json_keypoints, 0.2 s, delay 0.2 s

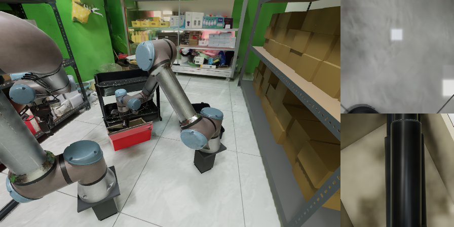R 484 73 111, 1 0 -100, 91 -41 1, 28. L 360 476 321, 0 -1 -100, -100 0 0, 87. Camera -499 191 835, 76 -38 -53, -44 -90 0
{"right": {"points": [482.8, 73.7, 231.1, 461.6, 83.1, 111.0, 505.4, 63.6, 111.3]}, "left": {"points": [359.8, 477.1, 440.7, 306.2, 476.4, 320.8, 413.2, 476.3, 320.7]}}

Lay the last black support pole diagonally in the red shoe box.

{"right": {"points": [482.6, 72.7, 224.7, 454.3, 85.1, 104.7, 510.7, 60.0, 104.7]}, "left": {"points": [359.9, 477.1, 440.9, 306.0, 476.5, 321.0, 413.5, 476.4, 320.8]}}
